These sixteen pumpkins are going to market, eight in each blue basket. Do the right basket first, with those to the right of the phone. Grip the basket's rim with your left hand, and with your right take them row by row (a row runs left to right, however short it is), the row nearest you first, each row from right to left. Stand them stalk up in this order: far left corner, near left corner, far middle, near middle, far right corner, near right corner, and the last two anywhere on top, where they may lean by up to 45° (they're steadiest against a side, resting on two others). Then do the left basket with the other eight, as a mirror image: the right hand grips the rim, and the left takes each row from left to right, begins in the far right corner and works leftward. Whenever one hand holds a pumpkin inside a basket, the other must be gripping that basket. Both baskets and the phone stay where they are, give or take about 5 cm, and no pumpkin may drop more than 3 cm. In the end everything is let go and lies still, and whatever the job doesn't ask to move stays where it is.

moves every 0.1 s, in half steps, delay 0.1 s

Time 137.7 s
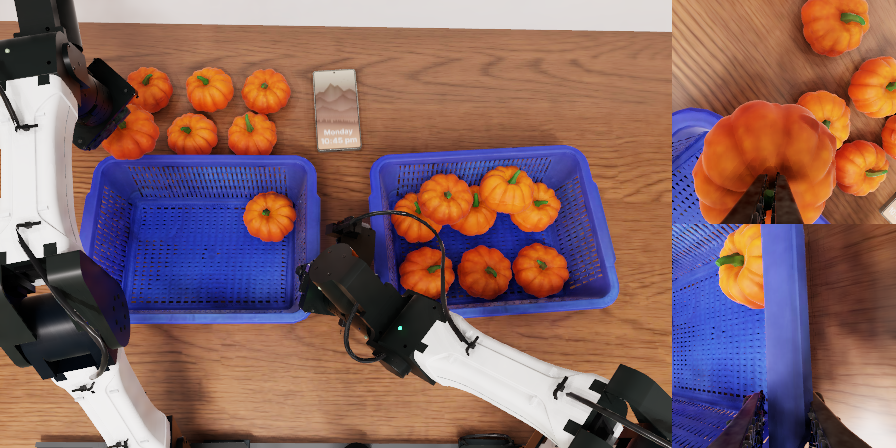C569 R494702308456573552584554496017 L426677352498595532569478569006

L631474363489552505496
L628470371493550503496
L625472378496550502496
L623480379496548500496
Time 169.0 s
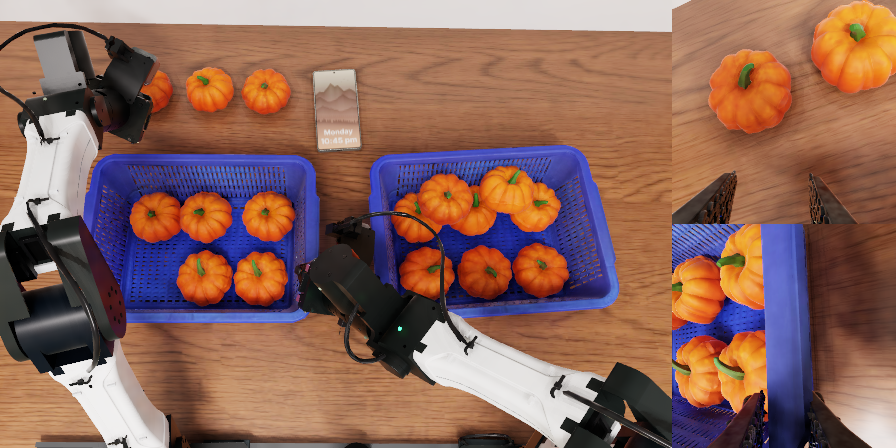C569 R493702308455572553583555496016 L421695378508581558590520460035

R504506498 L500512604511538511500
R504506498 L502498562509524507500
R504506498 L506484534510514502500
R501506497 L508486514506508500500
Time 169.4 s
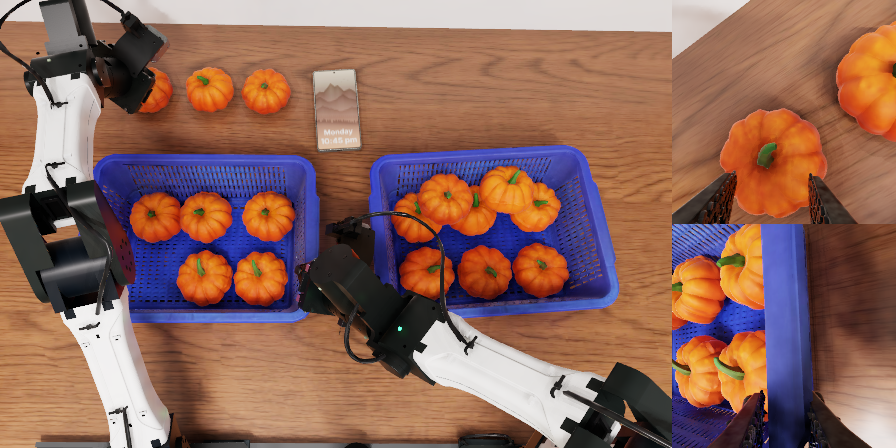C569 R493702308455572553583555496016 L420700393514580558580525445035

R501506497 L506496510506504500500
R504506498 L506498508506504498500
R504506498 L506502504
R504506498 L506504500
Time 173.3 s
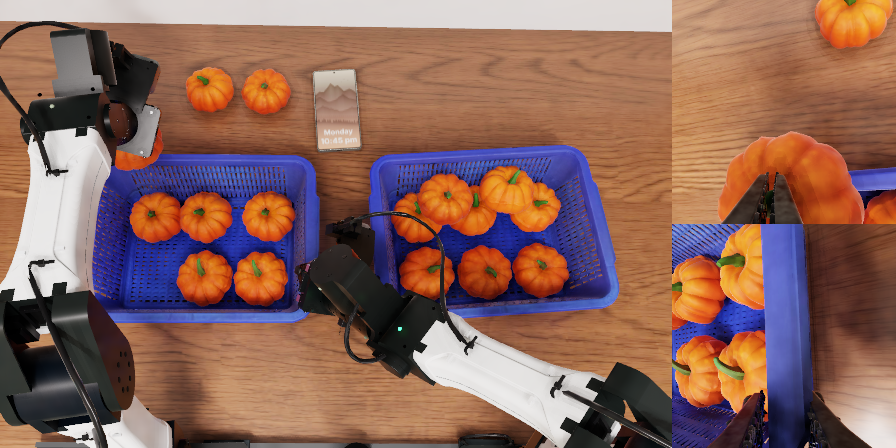C569 R493702308455572553583555496016 L426679354485585550596524487005

R501506497 L487502349524414510496
R501506497 L485518361526422511496
R504506498 L486536378526434511496
R504504498 L486548389524442510496
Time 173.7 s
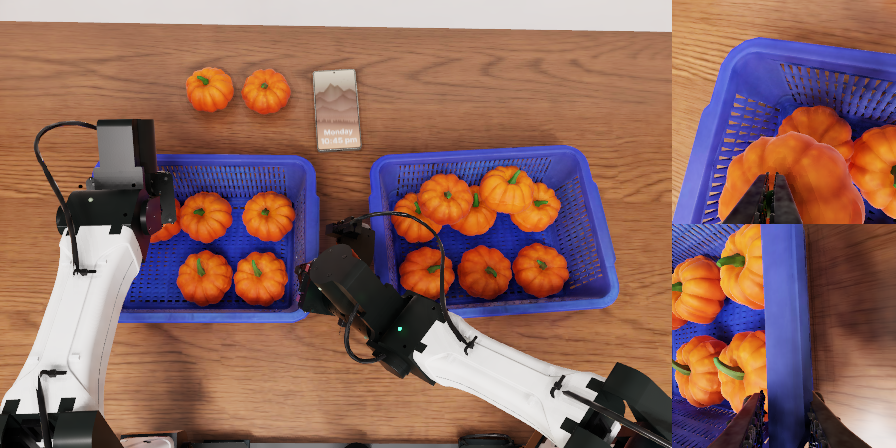C569 R493702308455572553583555496016 L428686328465582545593527524005

R502506499 L486548410521456509496
R502506499 L487544427521464509496
R502506499 L487516460516476508497
R502506499 L488492481514482507497
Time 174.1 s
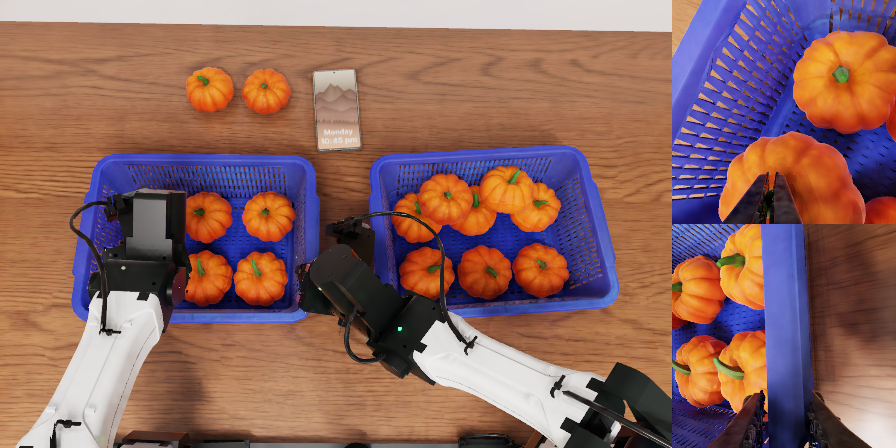C569 R493702308455572553583555496016 L428698313455580541586527543005

R502506499 L486488497507488506497
R501506497 L483500496500494504497
R501504497 L485500495500496504497
R502504499 L488498496
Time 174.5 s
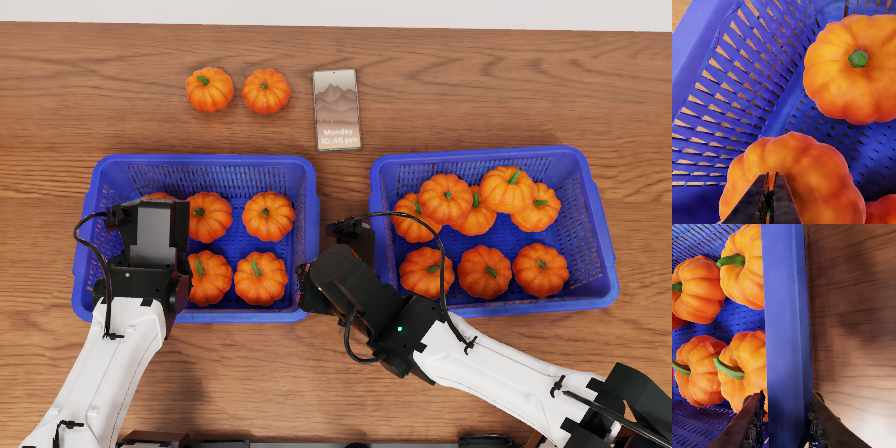C569 R493702308455572553583555496016 L427700311454580539585527546005

R502504499 L492494497
R502504499 L491492499
R502504499 L491492499
R502504499 L492492497
R502504499 L492492497502496504497
R502504499 L492492497502496504497
R501504497 L491492499502496504497
R501504497 L490492498502496506497
R502504499 L490490498502496506497
R502504499 L491490499502496506497
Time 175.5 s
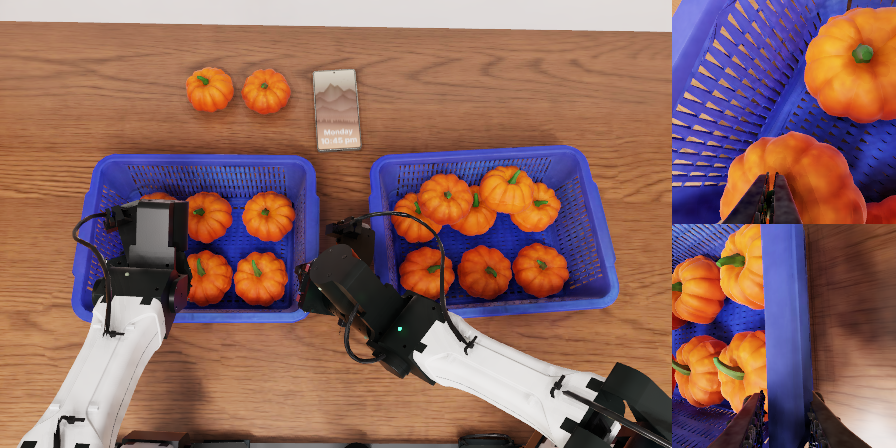C569 R493702308455572553583555496016 L427701311454580539585527546005

R502504499 L491490499502496506497
R502504499 L489504500502496506497
R502504499 L486518502502496506497
R501504497 L486524497502496506497
R501504497 L489522494500496504497
R502504499 L491506495500498504532
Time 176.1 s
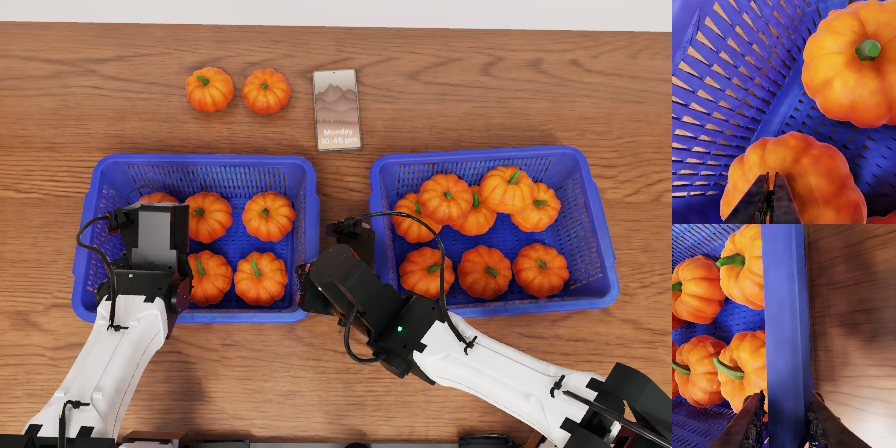C569 R493702308455572553583555496016 L427706311454580539585526546005

R502504499 L490496498500498504532
R502504499 L505436511510496502519
R501504497 L522382526517496499500
R502504499 L533376590528490495500
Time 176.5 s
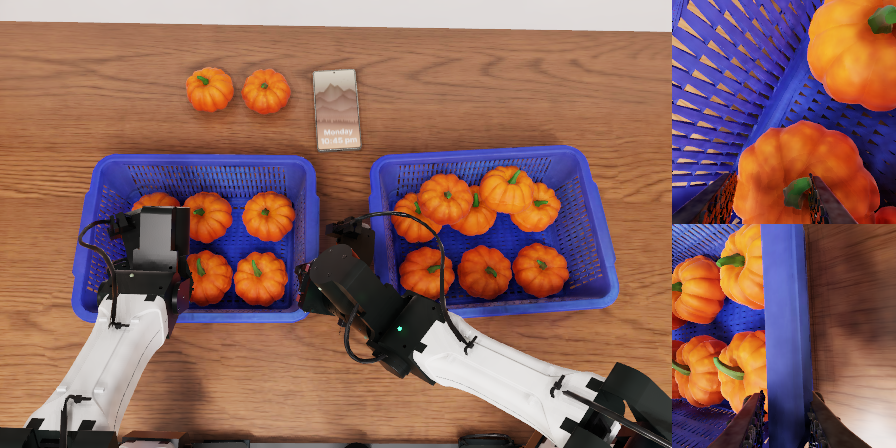C569 R493702308455572553583555496016 L427705309454582535585529545035

R502504499 L543394649538486488500
R501504497 L544438672538478482500
R502504499 L545462681540472477500
R502504499 L549462685547468472500
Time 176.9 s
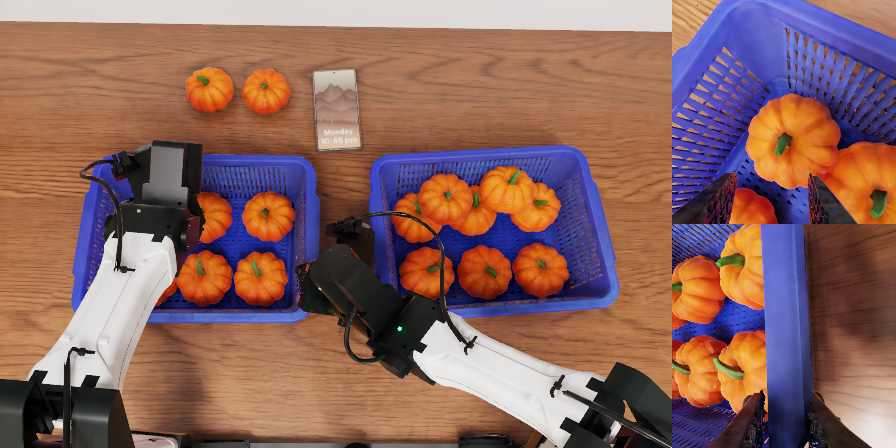C569 R493702308455572553583555496016 L433694332457579544584516552035

R502504499 L550462683545466468500
R502504499 L546478663537468469500
R501504497 L544490651529468471500
R502504499 L540500642524472475500
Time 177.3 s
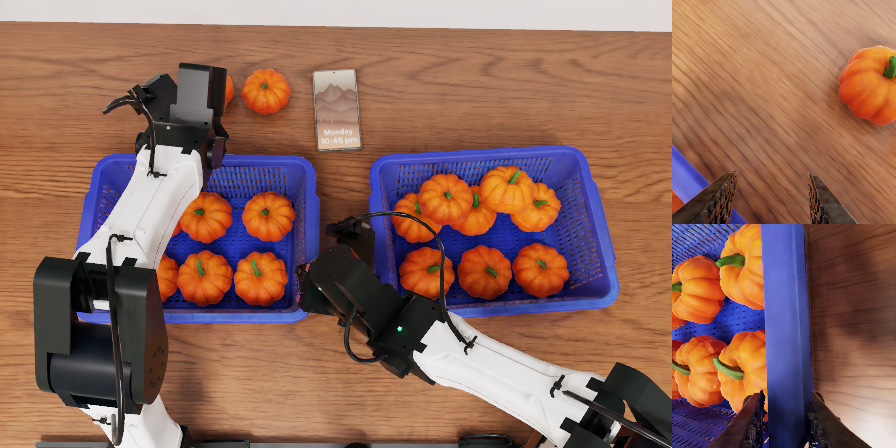C569 R493702308455572553583555496016 L440694361462577552576493565035

R502504499 L540504642525476477500
L535504626523482482500
L532506608518484486500
L523494566514490492500
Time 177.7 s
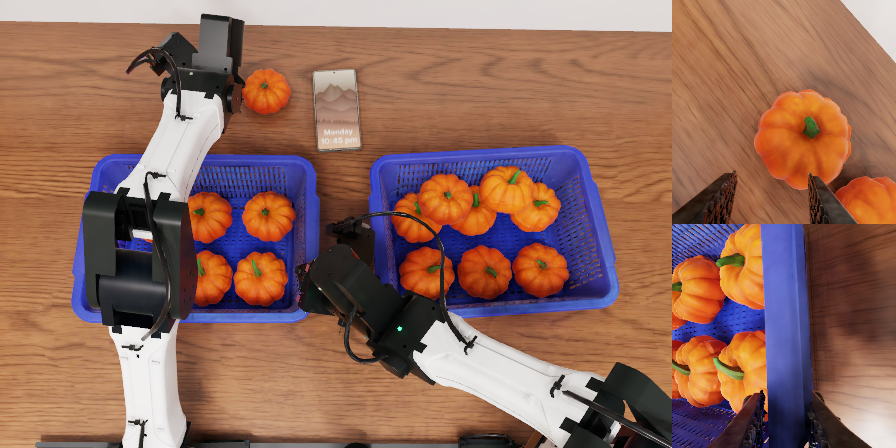C569 R493702308455572553583555496016 L445700383465576554567479571035

L517484534512492497500
L492482512507494501500
L469488509506494504500
L473492507504494505500
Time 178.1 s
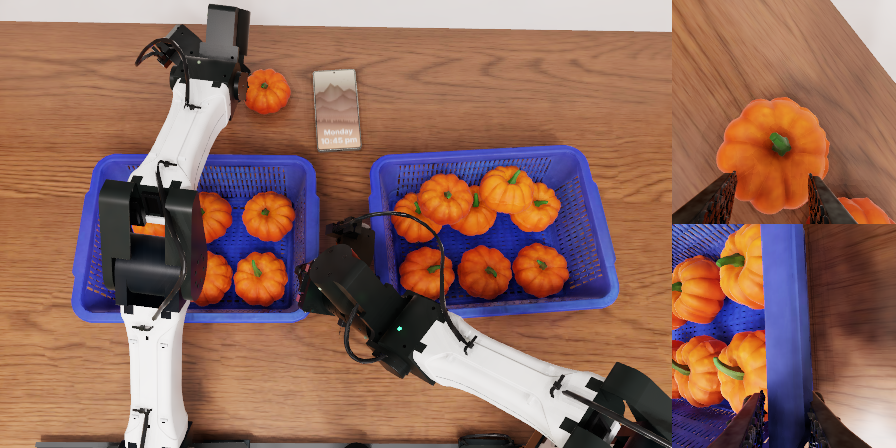C569 R493702308455572553583555496016 L447702388466576555564476573035

L477494503502494506500
L485496500500496506500
L491496499500498506500
L491496499500498506500
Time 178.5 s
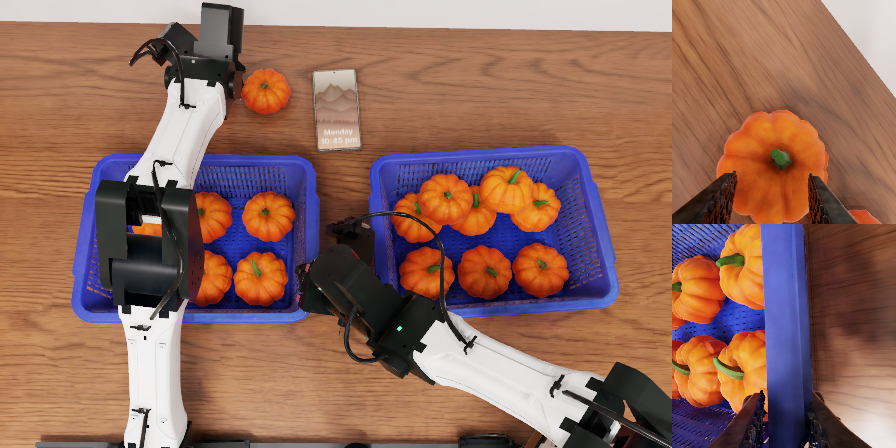C569 R493703308455572553583555496016 L445702389466575556564475573035

L490498498500496506500
L490498498500496504500
L490498498500496504500
L490498498500496504500
L490498498500496504500
L490498498500496504500
L490498498500496504500
L490498498500496504500
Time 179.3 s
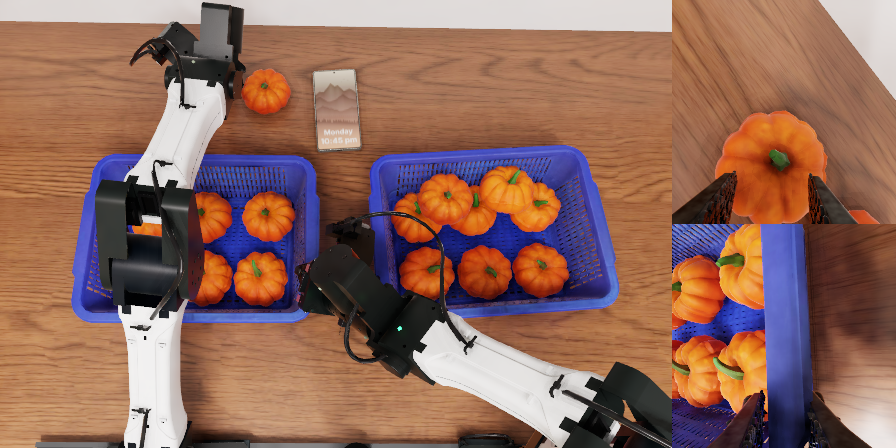C569 R493703308455572553583555496016 L445702389466575556564475573035

L493498499
L495498498
hold
hold
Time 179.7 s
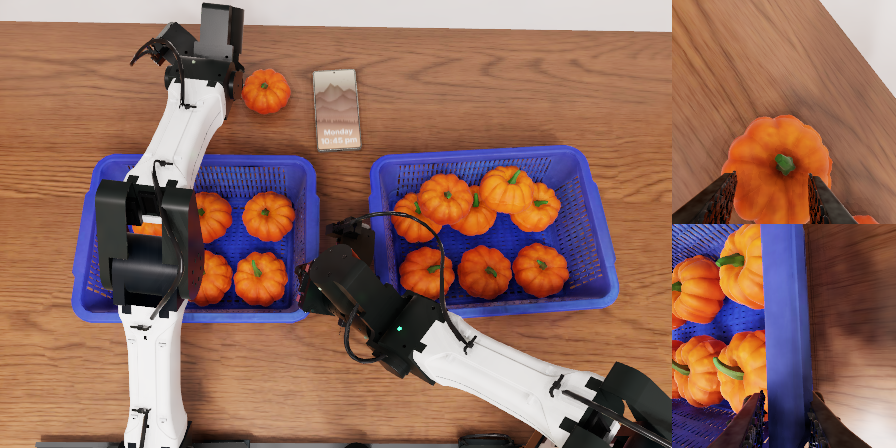C569 R493703308455572553583555496016 L444702389464575556563476573035

hold
L500482496494522500500
L502464490486544502500
L505466491481570501500
L514456496483586501500
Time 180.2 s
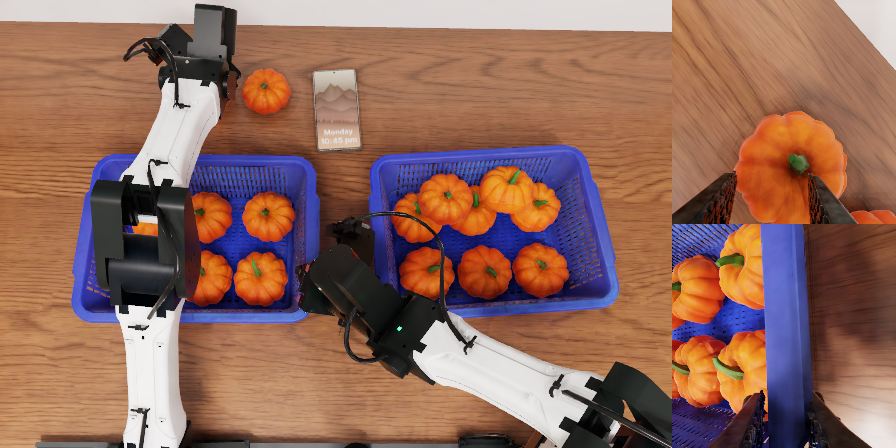C569 R493703308455572553583555496016 L441704388470580553573484567035

L523442503494598500500
L534434508500606500500
L537444515506610500500
L539456521513612499500
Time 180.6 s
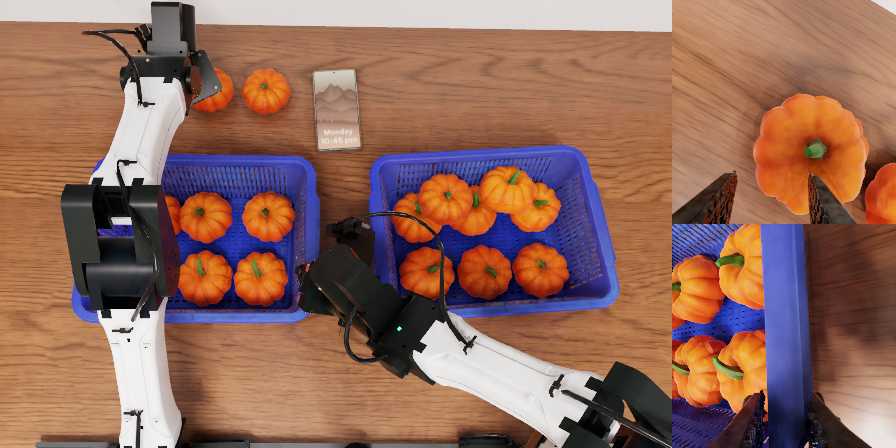C569 R493703308455572553583555496016 L439704388490584553592488536035

L539452521521606498500
L540456518525600498500
L538470512521574498500
L537474511516548498500
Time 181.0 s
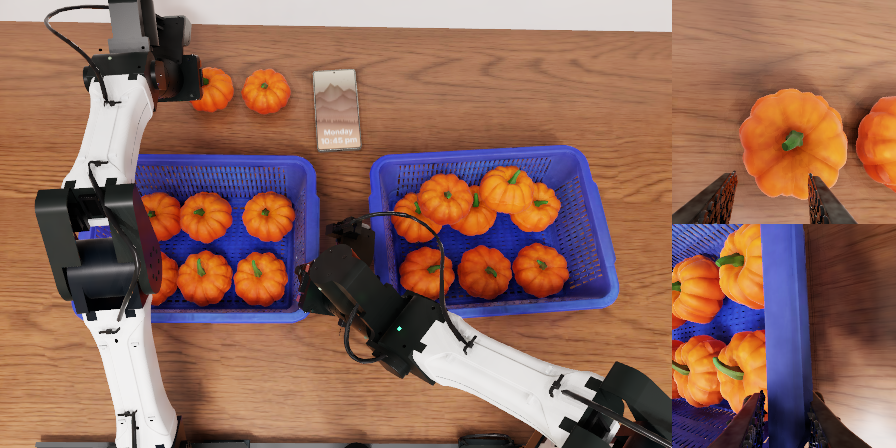C569 R493703308455572553583555496016 L439701391517582555598488488035

L532486510511530495500
L527498508508518494500
L523498508507514495500
L521496504506510493500
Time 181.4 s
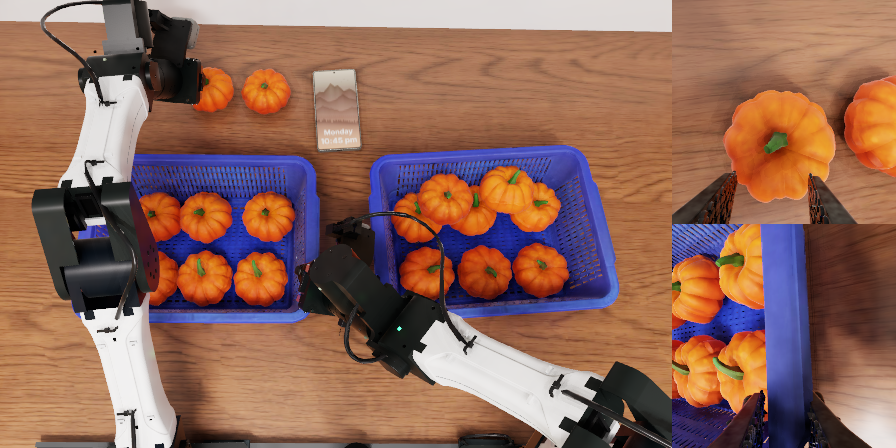C569 R493703308455572553583555496016 L441702391521580555597488479035

L520496502504510494500
L520498500504508494500
L520498500502508495500
L520498500502508495500
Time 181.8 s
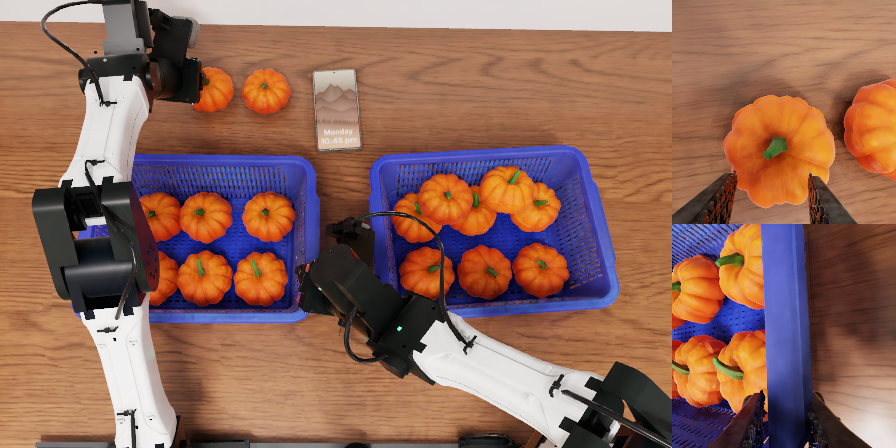C569 R493703308455572553583555496016 L441702392522580556597489478035

L520496500502508495500
L520496500502508495500
L520496500502508495500
L520496500502508495500
L520496500502508495500
L517496499502508495500
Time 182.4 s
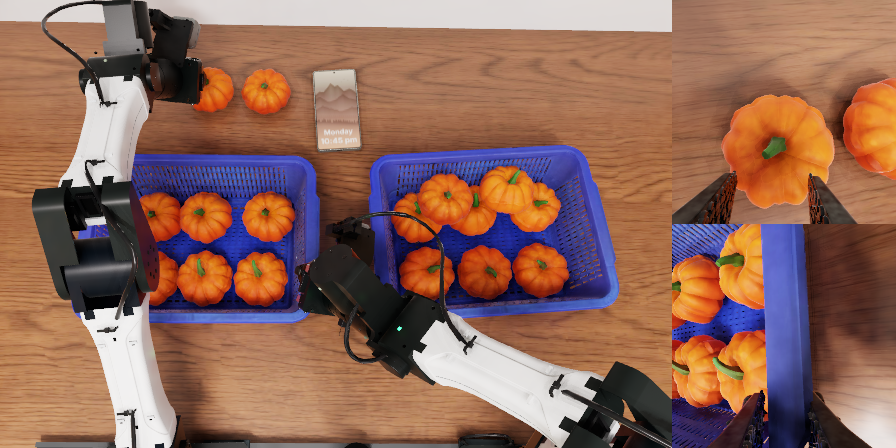C569 R493703308455572553583555496016 L441702392523580556597488477035

L513496501502506495500
L509498501
L509498501
L507498501
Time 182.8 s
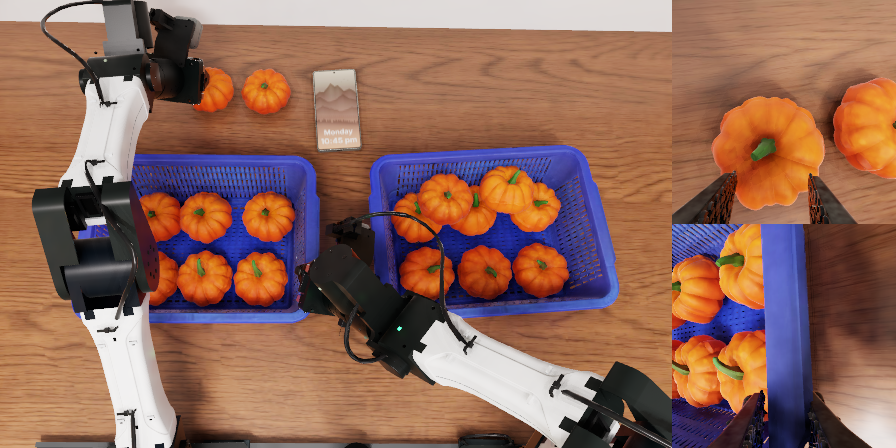C569 R493703308455572553583555496016 L442701392525579556596487475035

L504498500
L504498500
L504498500
L504500500
L504500500
L504500500
L504498500
L504500500
L504500500
L504500500
L502504521504500500500
L503510542509500501500
L502528551509500501500
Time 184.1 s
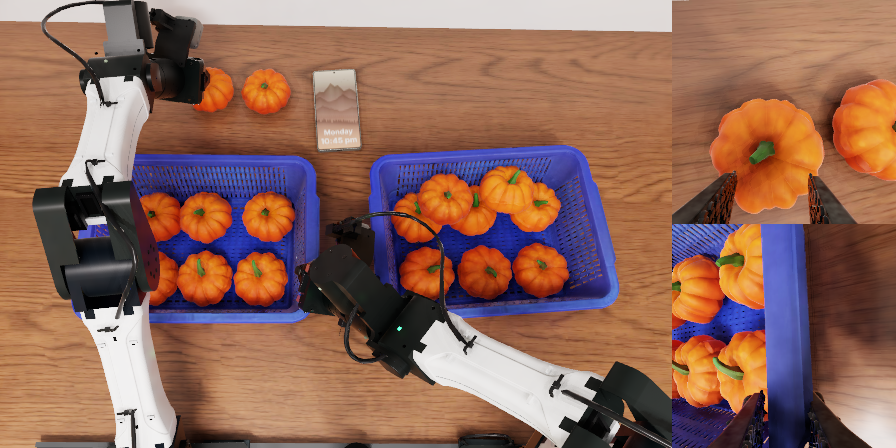C569 R493703308455572553584555496016 L442703393526579556596487475035

L501534549509500501500
L503516533507500501474
L504496520504500500474
L504512500497500499480
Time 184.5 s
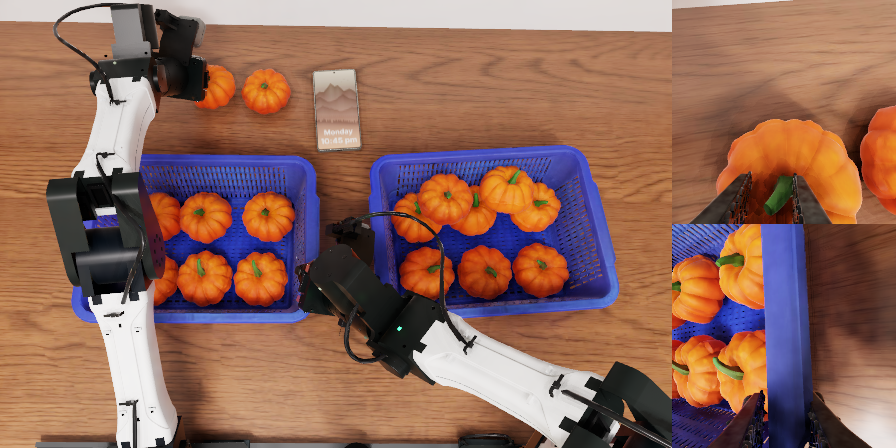C569 R493703308455572553584555496016 L442708399526577559596488474015

L504532490491498499491
L504532488492498501494
L502534488492498501495
L501468491496498502500
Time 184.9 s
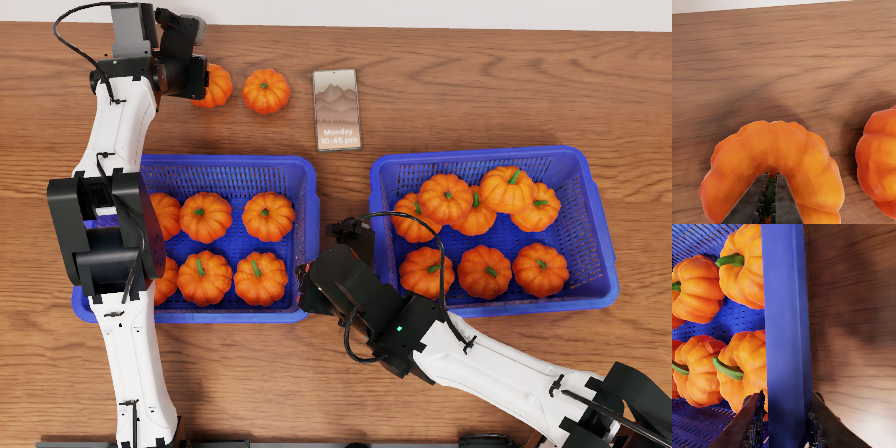C569 R493703308455572553584555496016 L442708399527576559596487473005

L501402491501498502496
L501350493510498502496
L499306507526498504496
L506286493535500505496
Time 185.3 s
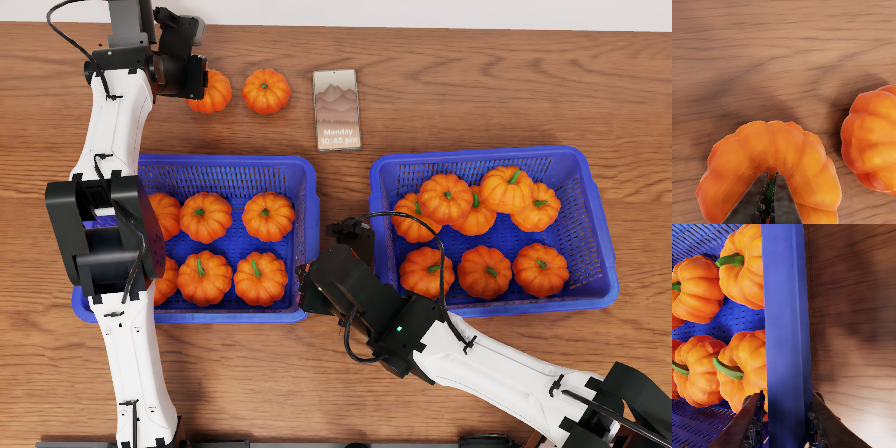C569 R493703308455572553584555496016 L443704395528580553595484475005

L513282473538504503496
L536328415528508504496
L559388371514514503496
L575442343503518501496
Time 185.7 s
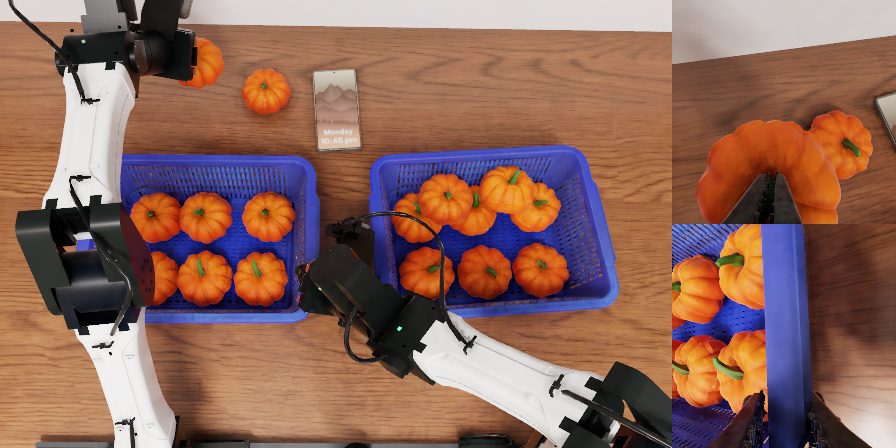C569 R493703308455572553584555496016 L446679385528574562595489471005

L581462340501522502496
L569464339501520502496
L556460340503516501496
L547474353504514500497
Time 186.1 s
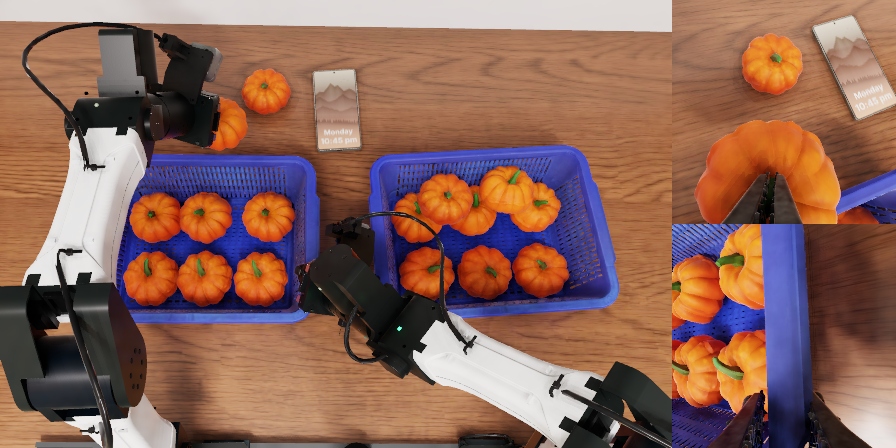C569 R493703308455572553584555496017 L456680360533578554592487463005

L544494362504514500496
L531542409500512500496
L521578448497510499496
L510560478497506499496
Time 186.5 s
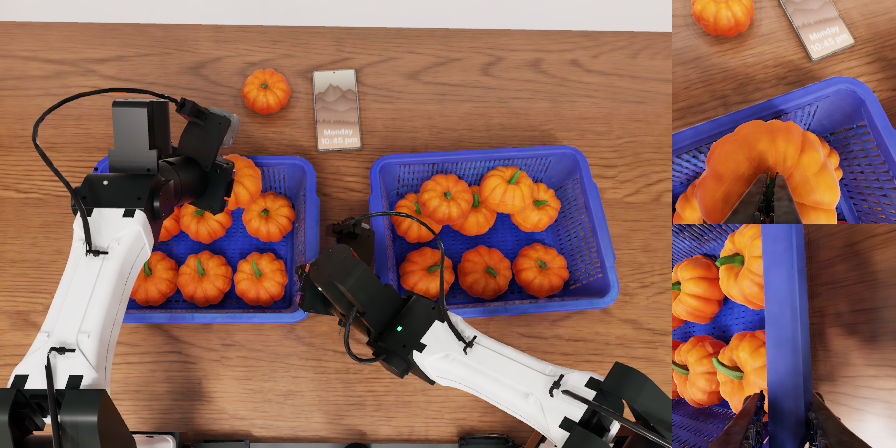C569 R493703308455572553584555496017 L462686340536578551589487457005

L509528485
L496498500502500499497
L483492505504496500497
L484492504
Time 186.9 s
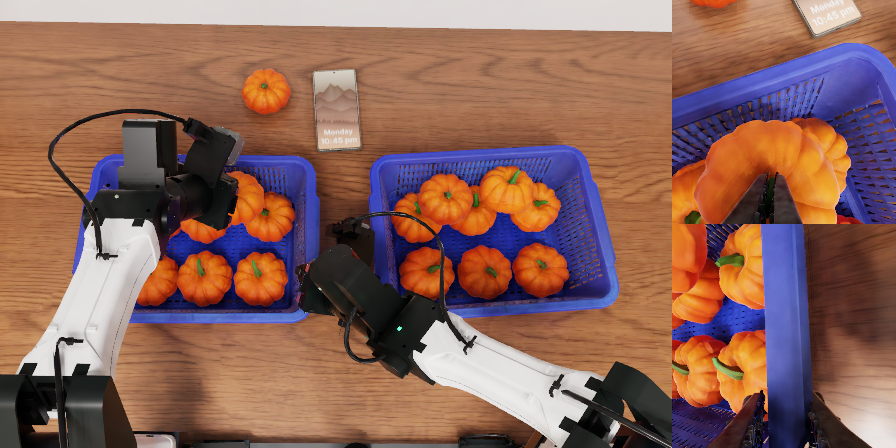C569 R493703308455572553584555496017 L462691338536579549589486457005

L488492503
L494492502
L494492502
L494492502
L494492502
L494492502
L494492502
L496492502
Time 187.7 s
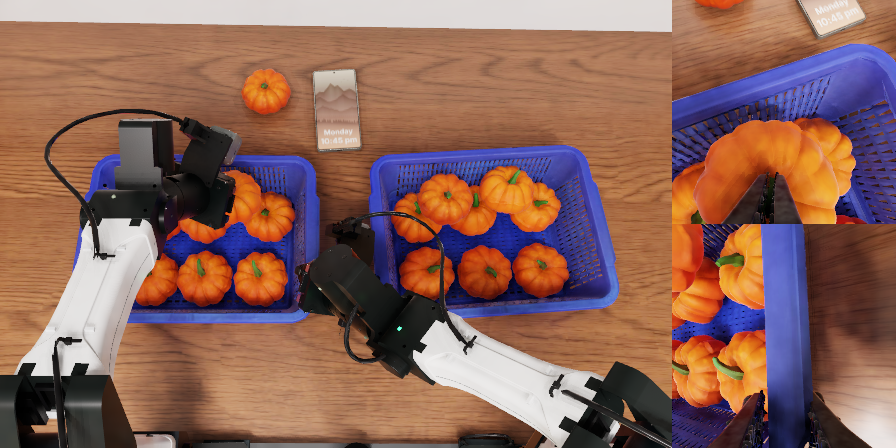C569 R493703308455572553584555496017 L461690339536579550590486458005

L498494501
L500494500
L500494500
L499494498
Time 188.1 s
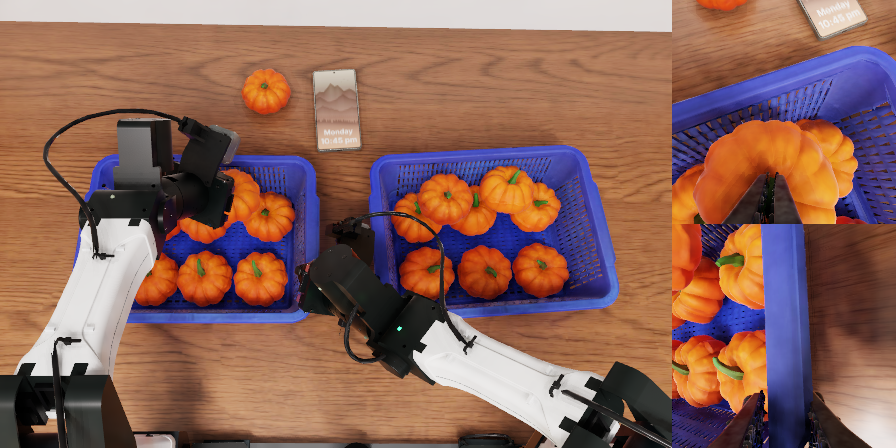C569 R493703308455572553584555496016 L460690339535579550590486458005

L499494498
L499494498
L499494498
L499494498
L499494498
L499494498
L500494500
L500494500
L500494500
L502494499
L501510497
L500524496
L500530496
L500526496
L502514499499500498532
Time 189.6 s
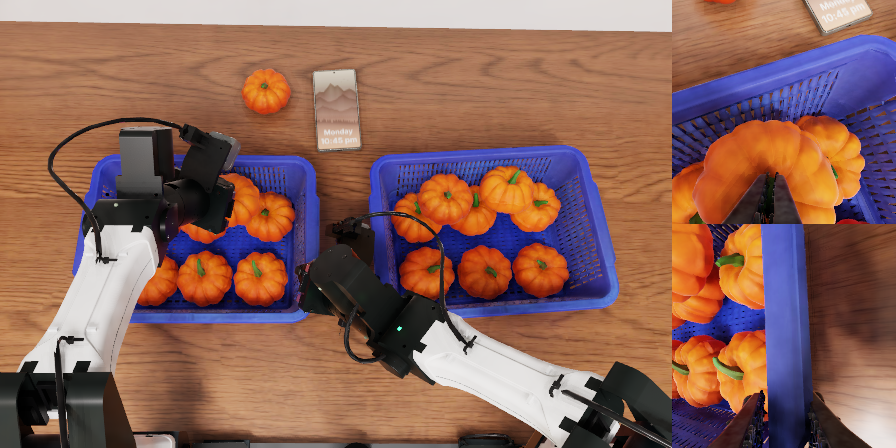C569 R493703308455572553584555496016 L460693338535578551590487458005

L502510499497500499532
L498470512496494502519
L495432524496486506500
L515436593504476509500
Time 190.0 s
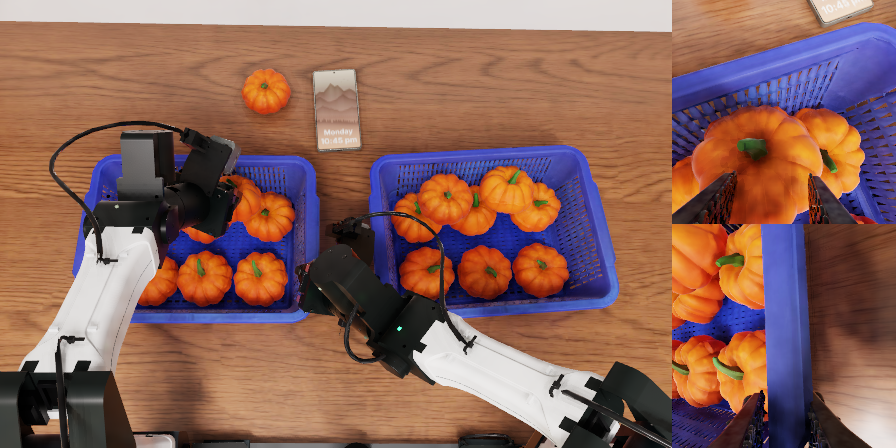C569 R493703308455572553584555496016 L460693337535580549590486459035

L537458656514468514500
L545520663502460514500
L533560647487452516500
L519556650492446516500
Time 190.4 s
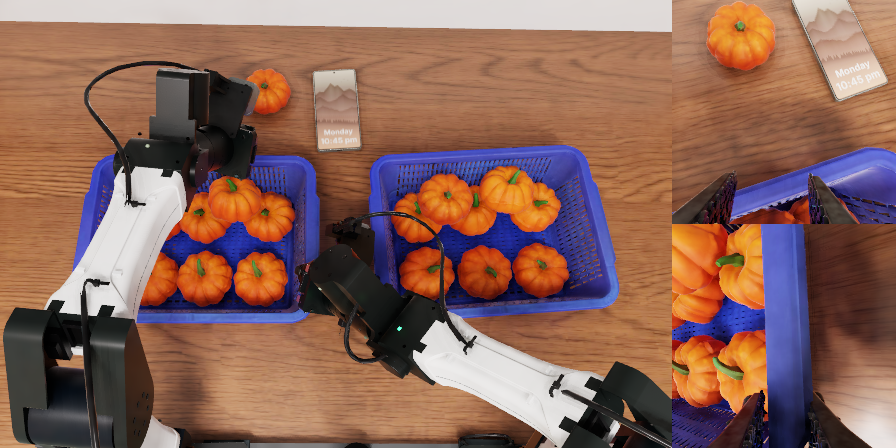C569 R493703308455572553584555496016 L466688358525580555595492469035

L519542655501444517500
L517534645505448517500
L518532631506452515500
L507522584507464512500
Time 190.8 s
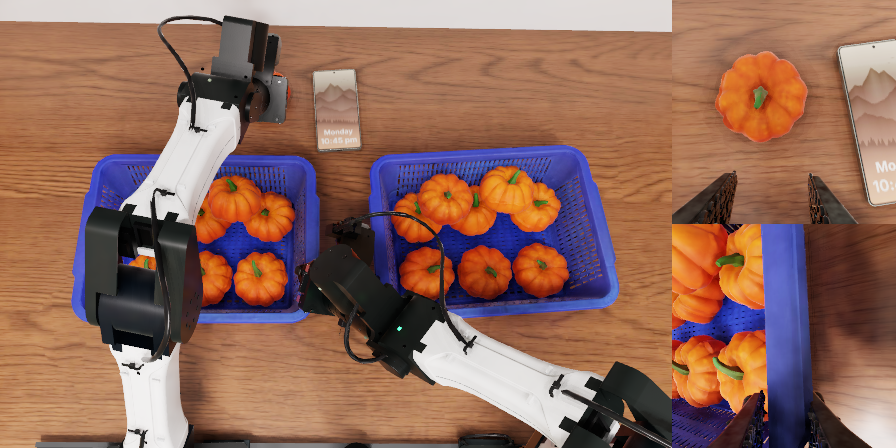C569 R493703308455572553584555496016 L471696381506582556599499490035

L501512543506476508500
L484516518502486504500
L475524517501494502500
L481528512
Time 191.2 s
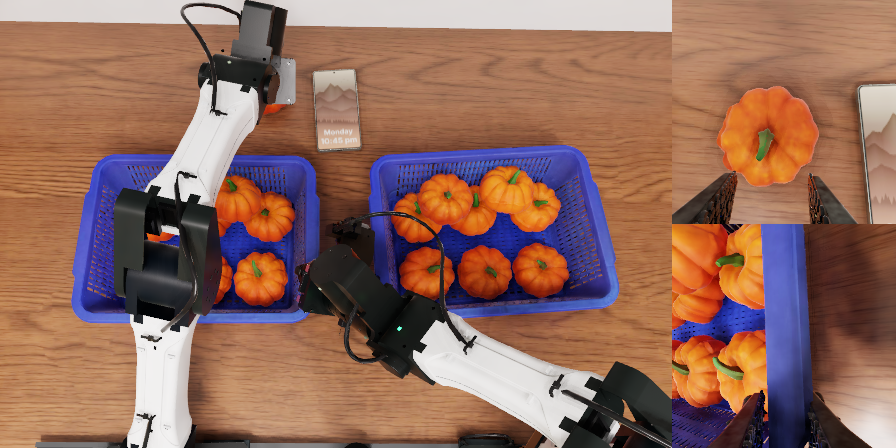C569 R493703308455572553584555496016 L471697388499581559600502500035

L483532507
L492536501494498502500
L500536500494498502500
L501536497494498502500
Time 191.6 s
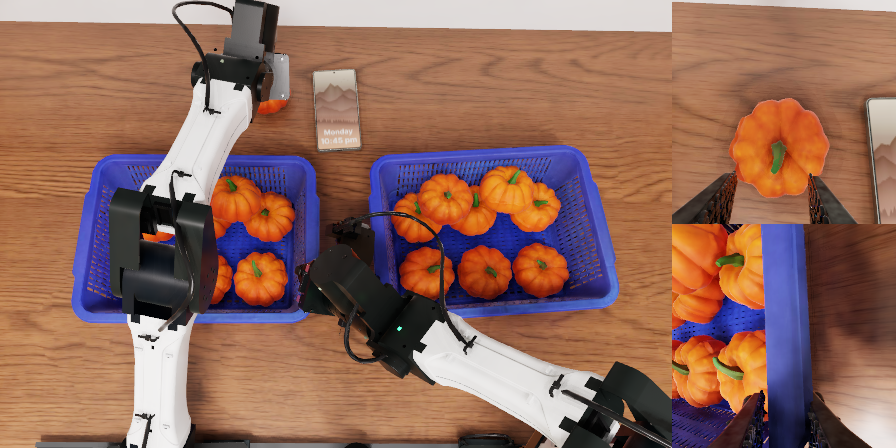C569 R493703308455572553584555496016 L469697389498580560600501501035

L499536498493498503500
L499536498493498503500
L499534498494498502500
L499534498494498502500
L499534498493498503500
L499532498494498502500
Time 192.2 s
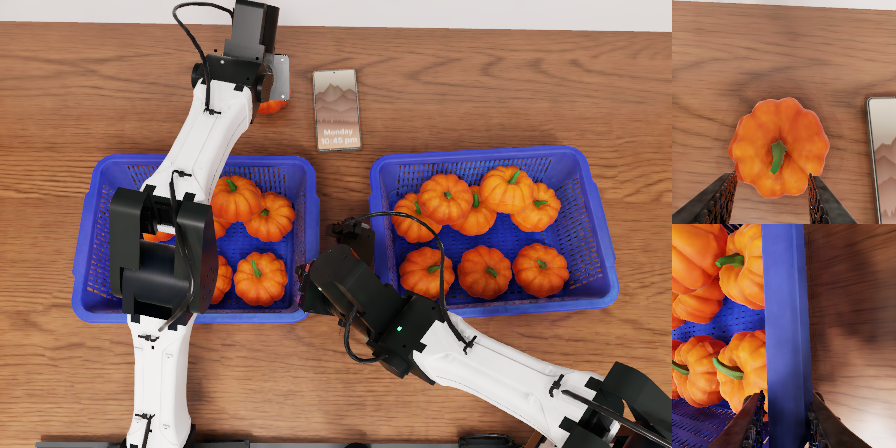C569 R493703308455572553584555496016 L469697389498580560600501501035

L500532500494498502500
L500532500494498502500
L500532500494498502500
L500532500494498502500
L500532500494498502500
L500532500494498502500
L500528500494498502500
L502516499
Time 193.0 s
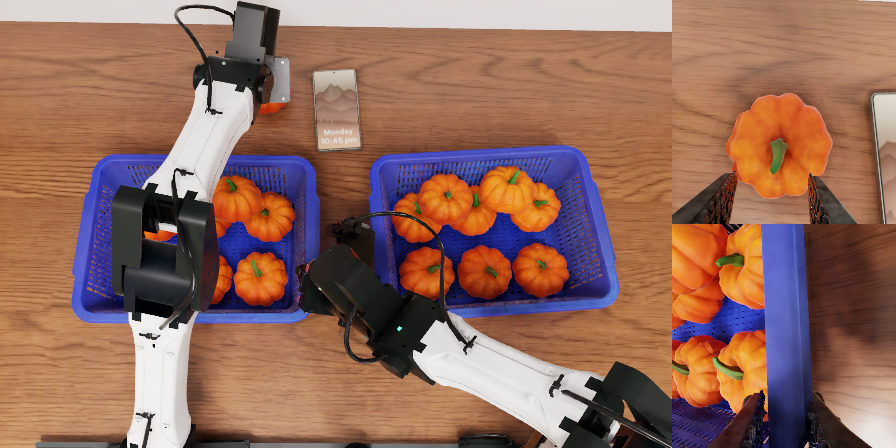C569 R493703308455572553584555496016 L469701389498581558600502501035

hold
L503494501
L503494501
L503494501
L503494501
L503494501
L501494502
L499494503
L499492503
L499494503
L503498523506500500500
L506504541513500499500
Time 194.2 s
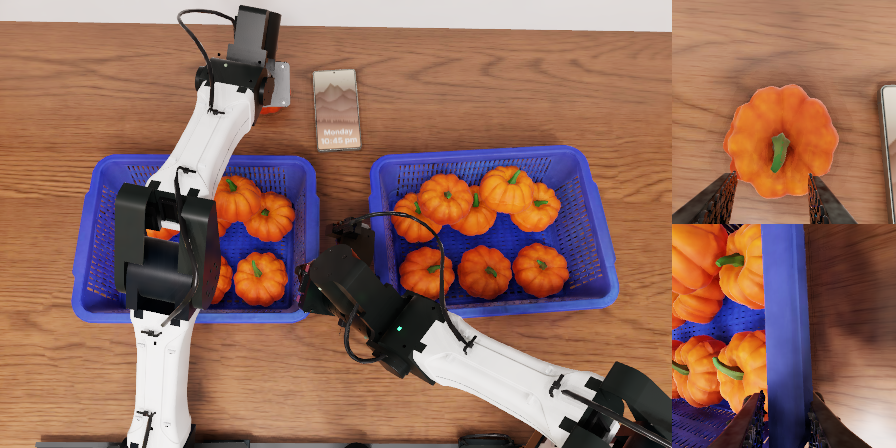C569 R493703308455572553584555496016 L469702389497582557600502502035

L506528545510500498500
L502550536
L500542522500500500474
L503520512501500502474
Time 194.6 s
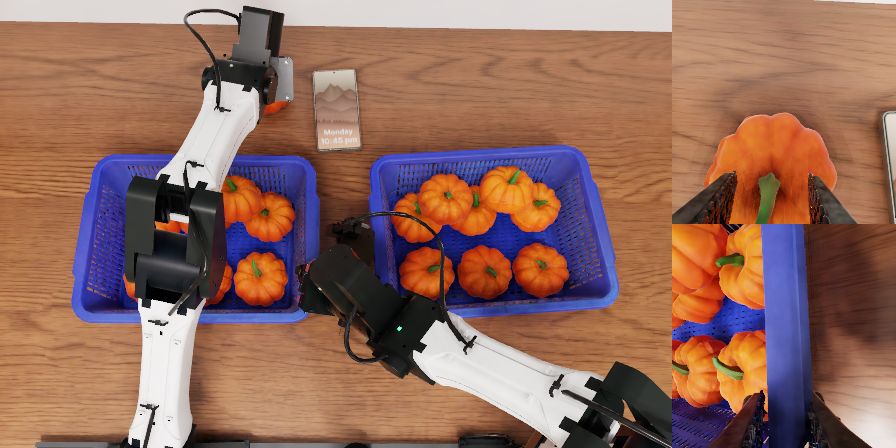C569 R493703308455572553584555496016 L470707395498580560600502502028

L500512500500502500480
L498522490496500502491
L497524488494500502495
L497524488494500502495
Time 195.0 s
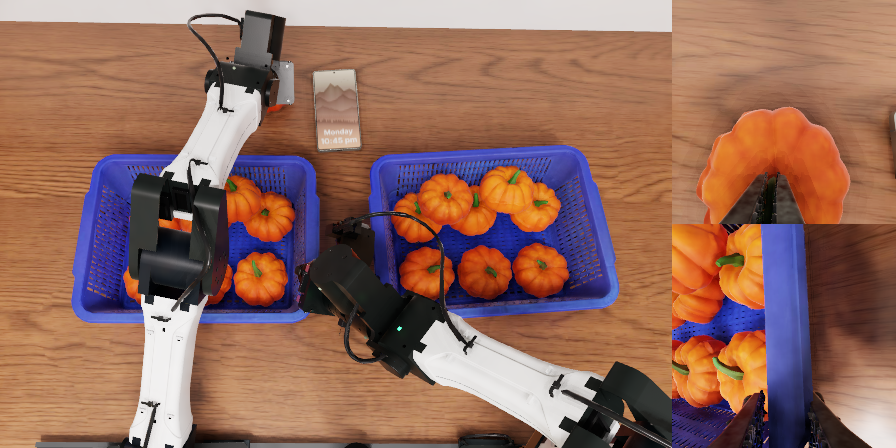C569 R493703308455572553584555496016 L470709395497580559600502502006

L496452491500500500495
L498384490504500500495
L487356460504498500495
L477338440509496501495
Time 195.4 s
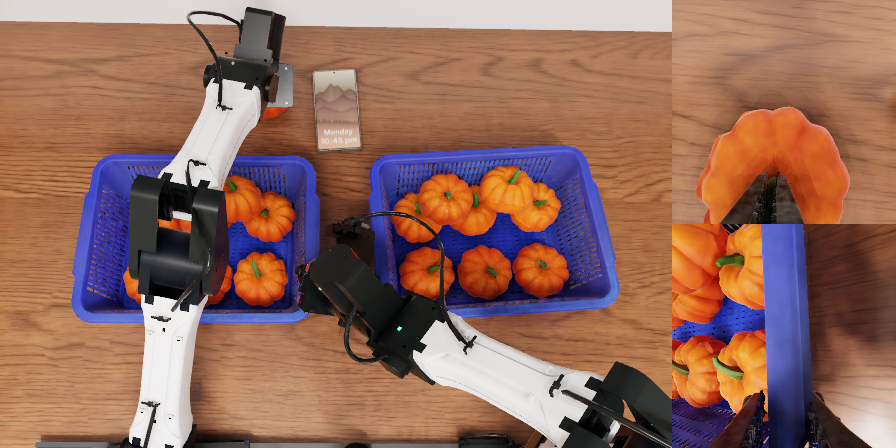C569 R493703308455572553584555496016 L469707391496584554600503502006

L463326411512490502495
L450338391512486502495
L437374377513480501495
L430402369515478500495
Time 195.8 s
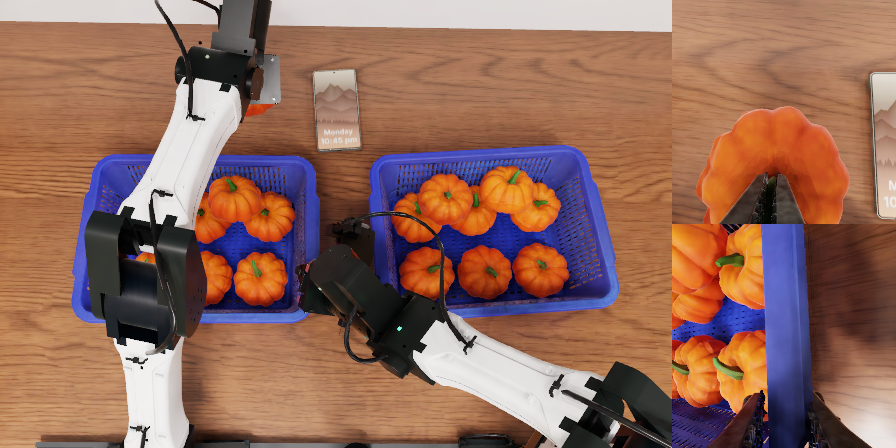C569 R493703308455572553584555496016 L464682374493582556600504506006

L426436355513476499495
L427458346510476498495
L429478341508478499495
L432490342508478499495
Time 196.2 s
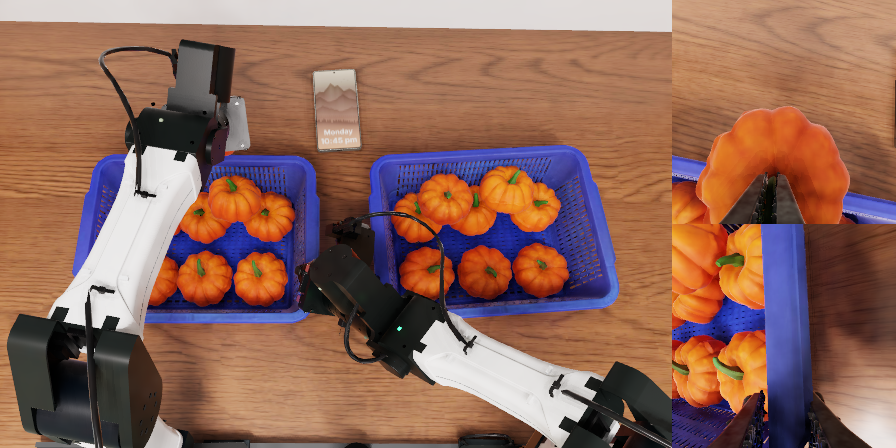C569 R493703308455572553584555496016 L455676352488581557599504516006

L434504348508480499495
L437514355508482499495
L448530366506490500495
L460544374504498498495
